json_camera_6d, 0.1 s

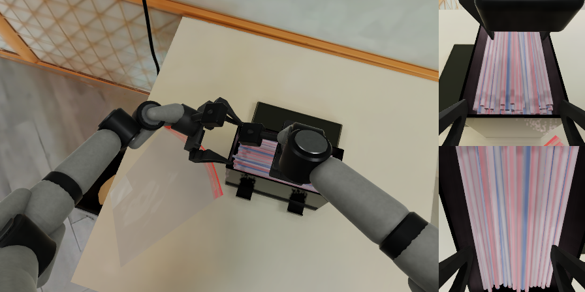R 146 33 758, 0 34 94, 30 -90 32, 75. L 29 -9 768, 85 39 35, -28 91 -31, 89. Camera 889, 0 -34 -94
{"right": {"position": [0.146, 0.033, 0.758], "rotation": [-0.954, -0.282, 0.105, 0.301, -0.897, 0.323], "gripper": 0.075}, "left": {"position": [0.029, -0.009, 0.768], "rotation": [0.440, -0.166, -0.883, -0.285, 0.906, -0.312], "gripper": 0.089}}

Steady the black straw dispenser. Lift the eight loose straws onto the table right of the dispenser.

{"right": {"position": [0.142, 0.039, 0.766], "rotation": [-0.959, -0.269, 0.094, 0.285, -0.903, 0.321], "gripper": 0.076}, "left": {"position": [0.029, -0.007, 0.770], "rotation": [0.448, -0.168, -0.878, -0.282, 0.906, -0.317], "gripper": 0.089}}
